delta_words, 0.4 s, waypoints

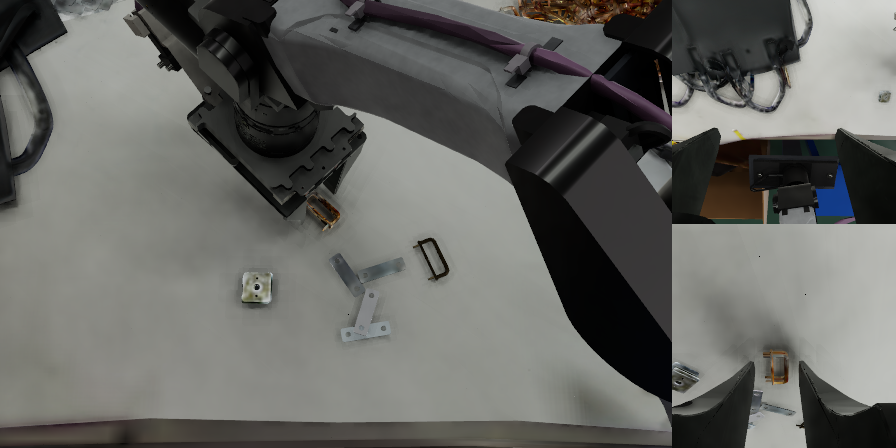R -35 683 278, -9 99 9, 71 0 71, 33. L -307 396 270, 0 90 44, 100 -1 2, 87. Camera 703, -2 94 35, 100 2 0

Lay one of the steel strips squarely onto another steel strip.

R right 10 up 44 near 16 tipnear 1 cw 14 tipleft 2 close 13 L right 0 tipaway 0
